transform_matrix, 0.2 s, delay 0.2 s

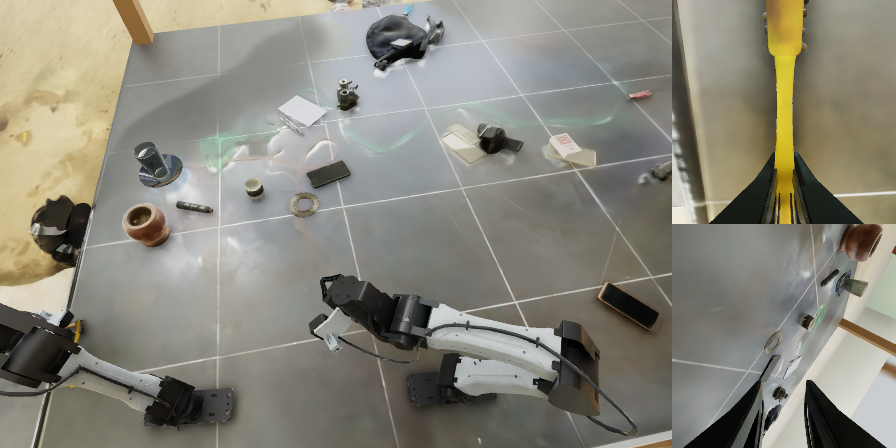R 199 -39 303, 65 50 -57, 20 62 76, 30. L 132 618 119, -3 -15 -99, 27 -95 14, 10. Camera -121 -50 1047, 54 -2 -84, -7 -100 -2
right matrix: -0.732 0.197 0.653 0.199 0.608 0.620 0.495 -0.039 -0.307 0.759 -0.573 0.303; gripper: 0.030
left matrix: 0.962 0.271 -0.026 0.132 0.264 -0.953 -0.150 0.618 -0.066 0.138 -0.988 0.119; gripper: 0.010

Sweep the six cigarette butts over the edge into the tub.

right matrix: -0.731 0.195 0.654 0.199 0.609 0.619 0.496 -0.039 -0.309 0.760 -0.571 0.303
left matrix: 0.963 0.266 -0.032 0.131 0.259 -0.956 -0.138 0.624 -0.068 0.125 -0.990 0.126; gripper: 0.000
